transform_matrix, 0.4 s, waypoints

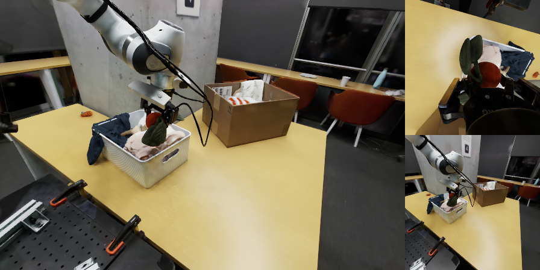R 625 40 271, 0 25 -97, -15 96 24, 78. Camera 170 -429 624, 74 42 -53, 53 -84 7
matrix: -0.989 -0.147 0.001 0.625 -0.142 0.958 0.248 0.040 -0.038 0.245 -0.969 0.271; gripper: 0.078

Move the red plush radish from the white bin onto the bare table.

matrix: -0.973 0.215 -0.082 0.619 0.169 0.910 0.378 -0.121 0.156 0.354 -0.922 0.277; gripper: 0.037
